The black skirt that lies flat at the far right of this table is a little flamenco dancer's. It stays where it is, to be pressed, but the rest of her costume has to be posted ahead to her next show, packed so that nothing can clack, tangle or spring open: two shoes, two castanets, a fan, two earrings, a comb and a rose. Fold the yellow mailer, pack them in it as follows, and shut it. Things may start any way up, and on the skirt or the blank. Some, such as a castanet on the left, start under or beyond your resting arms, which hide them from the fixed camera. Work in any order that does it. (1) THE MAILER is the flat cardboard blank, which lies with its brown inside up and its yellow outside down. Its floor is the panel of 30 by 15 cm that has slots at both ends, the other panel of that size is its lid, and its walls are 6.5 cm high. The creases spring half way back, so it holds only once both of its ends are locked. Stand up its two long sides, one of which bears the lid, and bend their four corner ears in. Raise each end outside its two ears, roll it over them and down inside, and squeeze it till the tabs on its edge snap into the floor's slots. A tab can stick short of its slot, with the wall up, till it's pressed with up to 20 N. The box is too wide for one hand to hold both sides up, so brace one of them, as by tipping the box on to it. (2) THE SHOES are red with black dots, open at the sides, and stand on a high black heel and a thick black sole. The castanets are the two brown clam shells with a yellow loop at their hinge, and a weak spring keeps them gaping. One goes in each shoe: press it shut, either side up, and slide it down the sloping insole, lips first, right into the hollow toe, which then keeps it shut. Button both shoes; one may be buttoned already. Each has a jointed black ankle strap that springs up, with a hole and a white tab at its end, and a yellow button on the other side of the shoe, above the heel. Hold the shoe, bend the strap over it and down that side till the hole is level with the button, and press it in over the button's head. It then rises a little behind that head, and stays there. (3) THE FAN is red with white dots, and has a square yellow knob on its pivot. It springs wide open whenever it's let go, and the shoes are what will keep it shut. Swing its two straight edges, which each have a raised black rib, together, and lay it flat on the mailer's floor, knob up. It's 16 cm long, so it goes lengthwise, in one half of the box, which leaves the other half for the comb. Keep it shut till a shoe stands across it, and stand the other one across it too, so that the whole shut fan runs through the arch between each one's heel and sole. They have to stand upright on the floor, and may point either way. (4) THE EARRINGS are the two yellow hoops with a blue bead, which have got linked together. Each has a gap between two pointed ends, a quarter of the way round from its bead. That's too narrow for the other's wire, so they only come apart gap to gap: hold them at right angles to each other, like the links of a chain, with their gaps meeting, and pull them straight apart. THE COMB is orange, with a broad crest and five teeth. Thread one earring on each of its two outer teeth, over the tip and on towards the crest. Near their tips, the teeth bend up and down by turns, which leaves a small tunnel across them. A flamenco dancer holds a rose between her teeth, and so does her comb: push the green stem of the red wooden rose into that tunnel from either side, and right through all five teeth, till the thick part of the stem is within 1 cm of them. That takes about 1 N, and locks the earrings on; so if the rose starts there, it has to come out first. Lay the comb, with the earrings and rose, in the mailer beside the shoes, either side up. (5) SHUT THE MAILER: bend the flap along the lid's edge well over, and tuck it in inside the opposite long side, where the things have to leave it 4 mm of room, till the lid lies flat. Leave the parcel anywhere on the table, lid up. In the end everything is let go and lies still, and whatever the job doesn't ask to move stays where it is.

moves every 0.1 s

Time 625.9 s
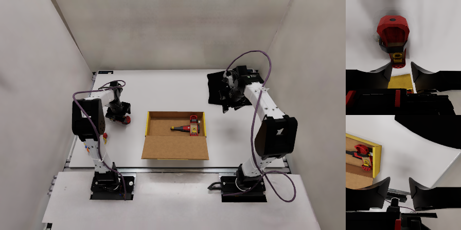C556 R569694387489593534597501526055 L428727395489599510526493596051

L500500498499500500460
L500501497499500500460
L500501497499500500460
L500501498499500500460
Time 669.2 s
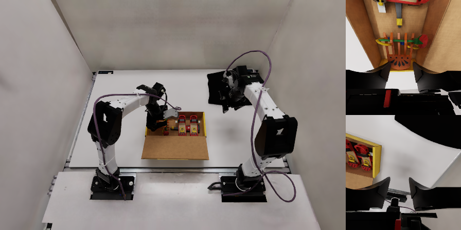C556 R569694387489593534597502526055 L472716381522597495497496400069

L500512501
L501512502
L501512502
L501511503
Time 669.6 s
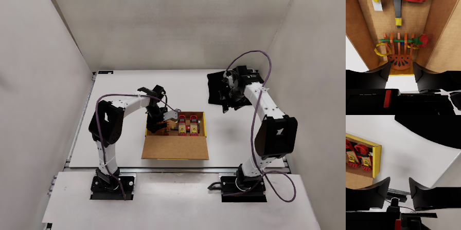C556 R569694387489593534597502526055 L472720380522597494497495400069

L501510503
L501508503
L501508502
L501508502
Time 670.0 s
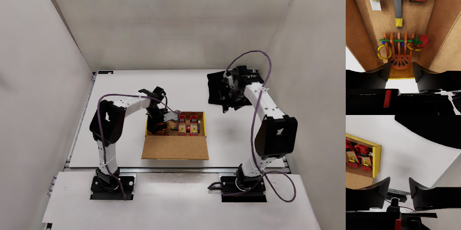C556 R569694387489593534597502526055 L472723381522597495497495400069

L501508502
L501506502
L500506502
L500506501
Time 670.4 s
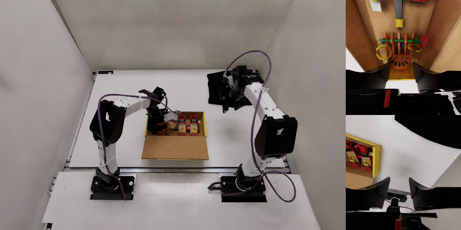C556 R569694387489593534597502526055 L472724381523597495497496400069

L499505501
L499505501
L500505501
L499505501
L499505501
L499505501
L499505501
L499505501
L499505501
L500505501
L500504500
L500504500
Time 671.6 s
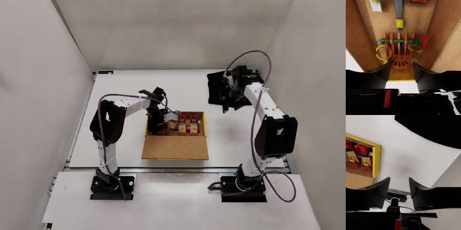C556 R569694387489593534597502526055 L472725381523597495497496400069

L499503500
L499503500
L499502500
L499502500
L499502500
L499502500
L499502500
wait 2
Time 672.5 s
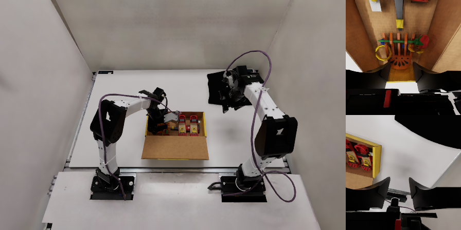C556 R569694387489593534597502526055 L472725381523597495497496400069

hold
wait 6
L499500500500500501514
L499500500500500501513
L499500500500500501513
